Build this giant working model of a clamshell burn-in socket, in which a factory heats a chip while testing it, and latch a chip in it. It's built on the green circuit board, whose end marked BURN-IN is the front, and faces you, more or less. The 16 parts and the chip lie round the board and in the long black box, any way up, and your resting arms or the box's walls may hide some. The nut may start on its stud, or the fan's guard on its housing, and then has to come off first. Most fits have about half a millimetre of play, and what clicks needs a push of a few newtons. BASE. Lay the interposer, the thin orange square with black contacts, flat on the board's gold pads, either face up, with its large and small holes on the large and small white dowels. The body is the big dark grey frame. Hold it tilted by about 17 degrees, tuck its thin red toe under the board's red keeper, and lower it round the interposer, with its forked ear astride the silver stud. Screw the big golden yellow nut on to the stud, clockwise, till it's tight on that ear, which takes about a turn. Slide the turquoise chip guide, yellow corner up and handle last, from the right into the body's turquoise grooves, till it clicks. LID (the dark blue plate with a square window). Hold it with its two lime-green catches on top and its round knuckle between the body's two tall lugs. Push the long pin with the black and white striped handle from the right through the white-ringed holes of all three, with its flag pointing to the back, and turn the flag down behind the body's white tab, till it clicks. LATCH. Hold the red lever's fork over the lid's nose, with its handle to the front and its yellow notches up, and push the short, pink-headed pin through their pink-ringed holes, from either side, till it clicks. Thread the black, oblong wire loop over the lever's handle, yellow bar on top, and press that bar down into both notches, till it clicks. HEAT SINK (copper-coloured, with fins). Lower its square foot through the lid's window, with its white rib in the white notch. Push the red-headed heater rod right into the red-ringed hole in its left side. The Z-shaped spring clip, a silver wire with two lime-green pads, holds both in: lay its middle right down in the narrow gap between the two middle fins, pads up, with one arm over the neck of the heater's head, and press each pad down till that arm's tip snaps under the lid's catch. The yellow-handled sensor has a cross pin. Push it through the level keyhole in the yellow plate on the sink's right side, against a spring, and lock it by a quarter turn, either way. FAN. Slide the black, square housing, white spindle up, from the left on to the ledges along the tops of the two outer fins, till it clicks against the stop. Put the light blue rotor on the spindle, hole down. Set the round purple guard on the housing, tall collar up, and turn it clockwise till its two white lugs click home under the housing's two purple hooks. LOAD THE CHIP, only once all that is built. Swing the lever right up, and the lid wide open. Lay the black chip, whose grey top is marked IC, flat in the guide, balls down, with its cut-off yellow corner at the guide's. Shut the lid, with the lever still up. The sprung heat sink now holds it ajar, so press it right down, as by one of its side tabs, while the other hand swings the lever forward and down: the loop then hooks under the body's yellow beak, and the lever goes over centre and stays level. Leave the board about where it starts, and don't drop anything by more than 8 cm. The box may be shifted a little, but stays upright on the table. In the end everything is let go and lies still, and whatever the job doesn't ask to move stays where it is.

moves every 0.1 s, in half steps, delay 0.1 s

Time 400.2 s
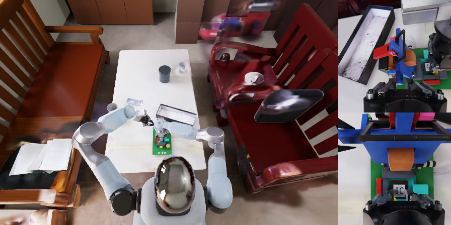C558 R490836395497599510600503501026e573742356 L476810416550585515500517401020e400698337

R500514500
R502514498
R502512498
R500508498
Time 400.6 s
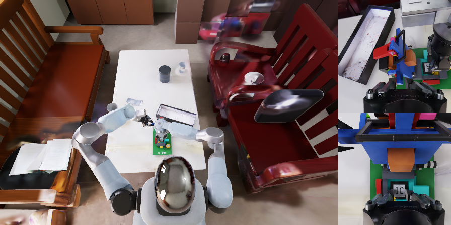C558 R490837396496599510600503501026e573742355 L476810416550585515500517401020e400698337

R500506500
R500506500
R500506500
R500506498
R500506498
R500506500
R500506498
R500502500500500500514
R500500500500500500511
R500500500500500500509
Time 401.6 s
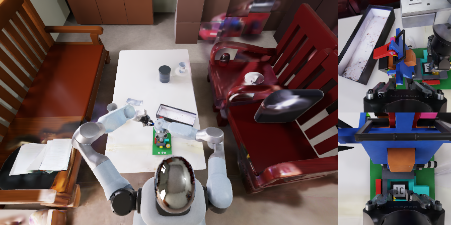C558 R490837396497599510600503502030e573743355 L476810416550585515500517401020e400698337

hold
R500490498
R500478496
R500448496
